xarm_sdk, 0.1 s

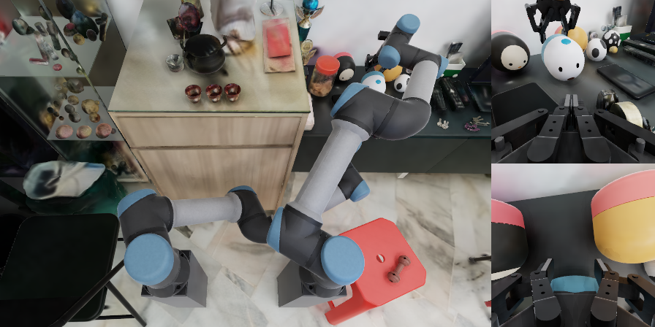R 876 -599 223, 26 -3 -97, -14 -99 -1, 50. L 618 -500 217, 79 -51 -35, -54 -84 0, 1. Camera -152 18 1104, 51 -2 -86, 0 -100 2
right.set_servo_cartesian([875.6, -599.2, 223.5, -179.6, -15.2, -8.3])
right.set_gripper_position(504)
left.set_servo_cartesian([618.5, -500.1, 217.2, 180.0, -69.8, -32.8])
left.set_gripper_position(12)

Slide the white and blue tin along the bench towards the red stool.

right.set_servo_cartesian([860.6, -597.8, 227.5, -179.8, -14.3, -9.5])
right.set_gripper_position(414)
left.set_servo_cartesian([618.4, -500.2, 217.2, 180.1, -69.8, -33.0])
left.set_gripper_position(1)
